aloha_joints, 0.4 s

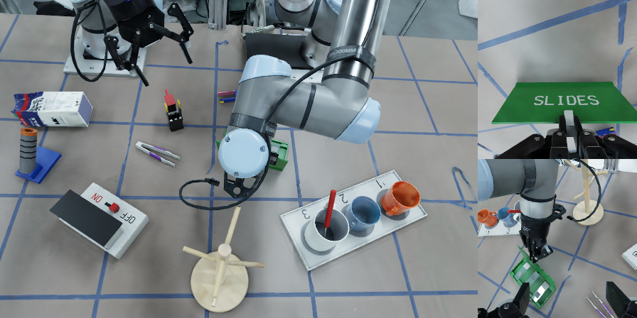R joints 96 -107 119 -132 -67 -11, 441 -90 336, 39 43 -82, 44 -87 -25, 88. L joints -107 -123 -79 -101 90 0, 472 92 116, -54 16 -83, -29 -96 0, 11. Camera 881 -1 772, -51 8 -86, 2 100 8
[-1.862, -2.154, -1.373, -1.761, 1.578, 0.001, 0.12, 1.676, -1.866, 2.086, -2.297, -1.171, -0.186, 1.00]

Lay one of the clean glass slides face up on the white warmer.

[-1.862, -2.143, -1.362, -1.784, 1.577, 0.001, 0.41, 1.676, -1.866, 2.086, -2.297, -1.172, -0.186, 1.00]
